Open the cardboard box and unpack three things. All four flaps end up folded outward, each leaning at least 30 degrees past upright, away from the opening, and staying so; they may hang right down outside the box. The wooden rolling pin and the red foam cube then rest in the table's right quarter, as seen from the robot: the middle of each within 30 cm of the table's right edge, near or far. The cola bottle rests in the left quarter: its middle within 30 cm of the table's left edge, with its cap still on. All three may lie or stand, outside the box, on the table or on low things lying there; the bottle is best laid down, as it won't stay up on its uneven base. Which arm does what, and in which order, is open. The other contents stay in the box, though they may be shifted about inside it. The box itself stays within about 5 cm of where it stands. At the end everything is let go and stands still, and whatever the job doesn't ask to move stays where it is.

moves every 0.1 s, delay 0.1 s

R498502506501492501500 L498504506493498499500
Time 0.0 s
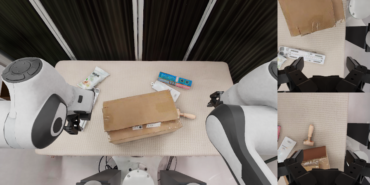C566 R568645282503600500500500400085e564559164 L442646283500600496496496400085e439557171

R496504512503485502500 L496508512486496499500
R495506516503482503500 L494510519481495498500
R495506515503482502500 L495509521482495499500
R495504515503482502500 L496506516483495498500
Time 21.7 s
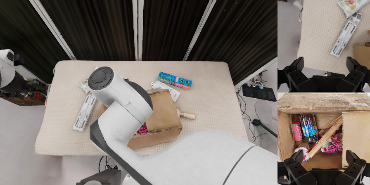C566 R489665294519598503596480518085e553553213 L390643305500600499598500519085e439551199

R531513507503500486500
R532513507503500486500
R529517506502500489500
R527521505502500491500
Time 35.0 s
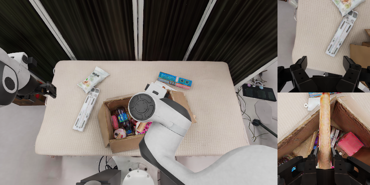C566 R516671301516595528588500453024e568551204 L403646303496600500598504521072e442552193

R532501511500491500490 L532509496502499504500
R531501511500491500490 L533509495502499504500
R532500511500490501490 L534508496501498504500
R532500511500490501490 L533509496501498504500
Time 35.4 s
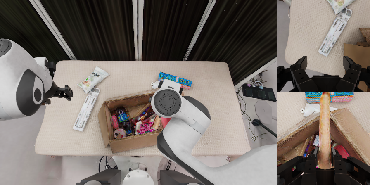C566 R529671306512595530594499465024e573551201 L417650302491600502597508523072e446552188

R532500511500491501490 L533509496501499504500
R532501511501491500490 L533509496502499504500
R531501511501491500490 L532509496502499504500
R531501510500491501490 L533509496501498503500
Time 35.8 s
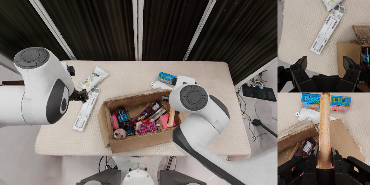C566 R543671310508594532598499478024e577552200 L431654300486599503596513525072e448553185

R532500511500491501490 L533509496501498503500
R532500512500491501490 L533509497501499503500
R531501511500491500490 L533509496502499504500
R531503511500491500490 L533509496502498504500
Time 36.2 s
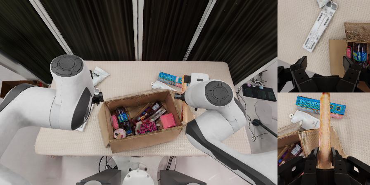C566 R556671314503595532600500491024e581553200 L445657299481598504595517527072e450554184

R530505512500492501490 L533509496502498503500
R529510512500494501490 L533509497501498503500
R529512512500495500490 L534510497501499503500
R526516512500496500490 L534509498501499504500
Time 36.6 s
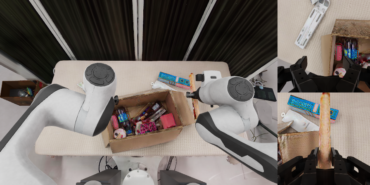C566 R569675318500595532600500501024e582553204 L459661297476597505593521529072e452554185

R526519512 L533509498501498504500
R525521511 L533509498501498504500
R524522511 L533509497501499503500
R523523510 L533508497501499503500
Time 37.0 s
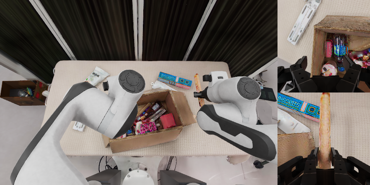C566 R579683321499595531600501502024e578553213 L473665295472596507592525531072e454553189

R521518511 L532508496501498504500
R519516508e520508518 L519506499500499503500
R529523509e535513523 L517509500500499503500
R533530510e540517528 L520513500501498503500
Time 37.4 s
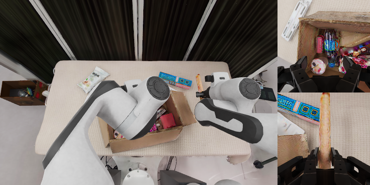C566 R584687323498595532600501502024e579556221 L482667294468594507590528533072e455553196

R535535512e540520532 L522525498501499503500
R537537512e537523533 L511531500
R536537512e533524532 L492535505
R531531512 L489535505
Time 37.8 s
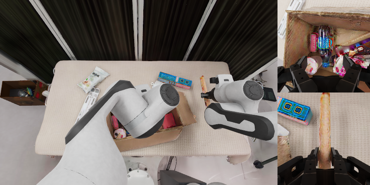C566 R596700326498595531600501502024e590561229 L487679294465594507589530534072e455553206

R515512509 L493520502
R506508505 L495516502
R503511503 L494515502
R506516503 L493521501
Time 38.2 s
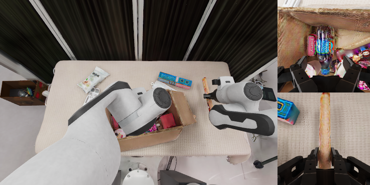C566 R600707328499595531600500502024e596567235 L485687295465593508589531534072e453553215

R506511504 L494516502
R503506503 L496509502
R501504503e505505504 L497508501
R501505503e507506504 L497510500
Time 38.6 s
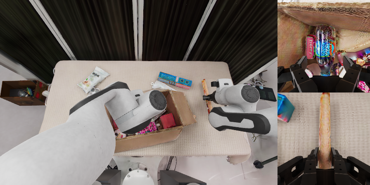C566 R601712328499595531600501502024e598570239 L482693295465593507589531534072e450554221

R504506503 L497510501
R503504502 L497508501
R500503503 L498507501
R501503502 L498507501
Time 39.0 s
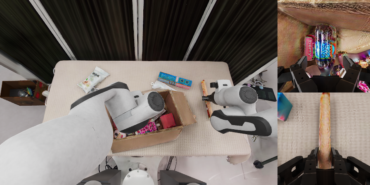C566 R601714328499595531600501502024e599572241 L481695295465593507589531534072e449555224

R502503502 L498506501
R502500503 L499503501
R501498503e505502499
R501498503e505502498
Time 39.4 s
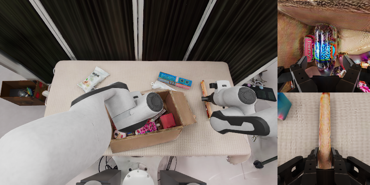C566 R601715328499595532600501502024e599572242 L481697295465593507589530534072e448555226

R502499502
R502499502
R500498502
R501498502
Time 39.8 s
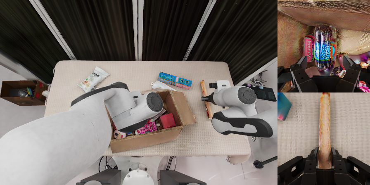C566 R601715328499595532600500502024e600573241 L481697296465593508589530534072e448555226

R502498502
R502498502
R501498501
hold
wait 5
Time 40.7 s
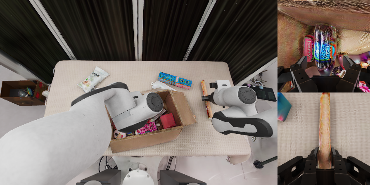C566 R601715329499595532600500502024e600573241 L481697295465593508589530534072e448555226

hold
hold
R500500501500500500528 L497511500
R500500500500500500528 L494523501500499500500
R500500500500500500528 L492529501
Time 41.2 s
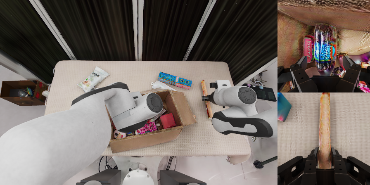C566 R601714329499595532600500502032e600572241 L480701295465593507589530535072e447557230

R501500500500500500520 L492524504
R500485500500500500510 L494515504
R500471500e509487471 L495514502
R501474498e508488473 L497511501
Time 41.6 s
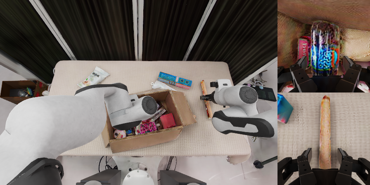C566 R601709329499594533600501502052e601571237 L477709296465594507589530535072e444560239

R502476497 L498504503500500501460
R497475500 L500499502500500501460
R499463500 L500498501500500501460
R501476498 L500499500500500500460
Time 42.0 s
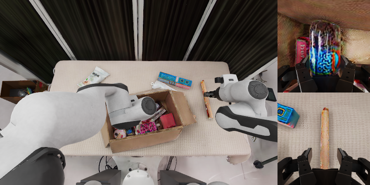C566 R602696329499594533600500502052e601565227 L477710296465593507588531535056e444561241

R498479498 L500499500500500500460
R498474499 L500499500500500500460
R501462500 L500499500500500500460
R501477498
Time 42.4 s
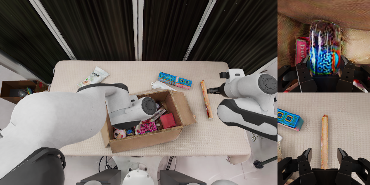C566 R602685329500595533600500502052e597561219 L477710296465593507588531535056e444561241

R498481499e498496485
R499476499e501496480
R502479500 L504487499
R500492500 L508476498
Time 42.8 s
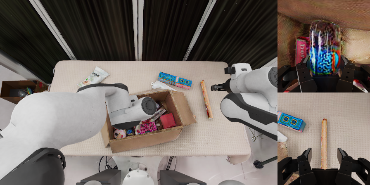C566 R602676329499595532600500502052e594558213 L477710296465594507589530535056e445560238

R497502500 L509464499
L505462498
L501472499
L499472499
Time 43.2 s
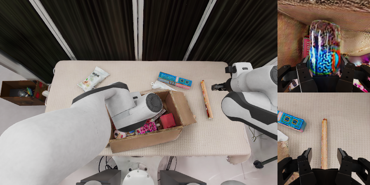C566 R601677329499595532600500503052e594558212 L480695296465593508589530535056e449555224

L500469498
L499462500
L499463499
L500471498
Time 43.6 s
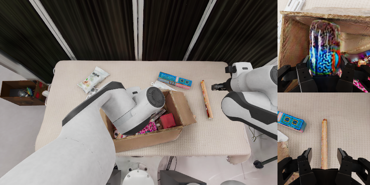C566 R601677329499595532600500502052e594558212 L480682296465593508589530535056e453553210

L499476500
L499479501
L499486499
L499488499
